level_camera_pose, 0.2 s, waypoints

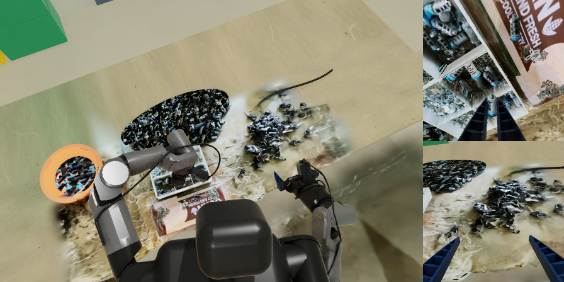R 281 1076 358, -31 57 76, 94 4 35, 101. L -167 1147 340, -15 98 -10, -16 -13 -98, 11. Camera 1215, -2 91 41, 100 2 0
R570769339469557576594504535101 L458787335485598490484487402011

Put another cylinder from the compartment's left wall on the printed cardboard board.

L458787331485598489488487402000
